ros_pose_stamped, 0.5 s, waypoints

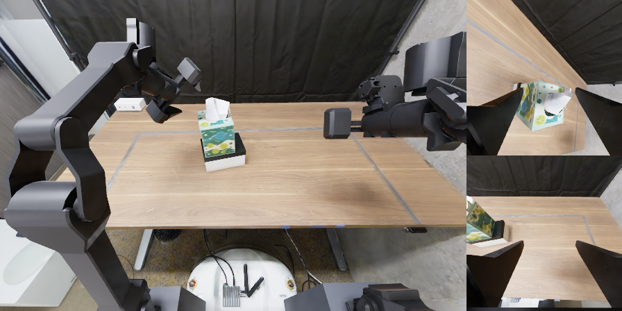R 348 -244 281, 77 2 -64, 1 -100 -1, 86. L 505 176 272, 66 -34 -68, 29 -72 64, 86. Camera 5 41 545, 69 0 -73, -2 -100 -1
right_pose: {position: {x: 0.3483, y: -0.2435, z: 0.2808}, orientation: {x: -0.906, y: -0.004, z: -0.422, w: 0.007}}
right_gripper: {position: 0.0858}
left_pose: {position: {x: 0.5054, y: 0.1764, z: 0.2722}, orientation: {x: 0.879, y: 0.255, z: 0.292, w: 0.277}}
left_gripper: {position: 0.0860}

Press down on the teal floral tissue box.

right_pose: {position: {x: 0.4355, y: -0.1170, z: 0.2890}, orientation: {x: -0.859, y: -0.149, z: -0.480, w: 0.100}}
left_pose: {position: {x: 0.5055, y: 0.1764, z: 0.2726}, orientation: {x: 0.879, y: 0.255, z: 0.292, w: 0.277}}
